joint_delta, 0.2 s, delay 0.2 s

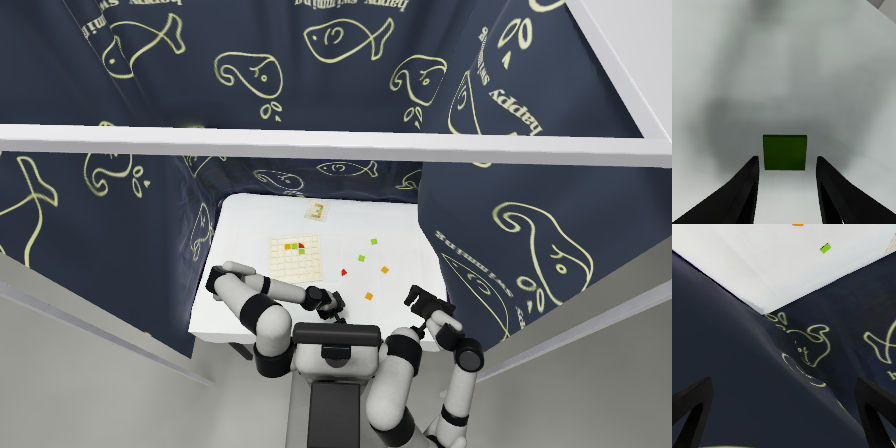R joints -161 162 -125 -141 -47 -69 -69, 195 -261 319, 75 -2 -66, 33 88 35, 89. L joints -59 40 -105 -120 -37 28 -57, 233 36 14, 1 0 -100, -50 87 0, 36. Camera -189 -9 1337, 53 2 -85, 3 -100 -1

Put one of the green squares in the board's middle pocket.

R500500500500500500500499 L503498500504499499501499
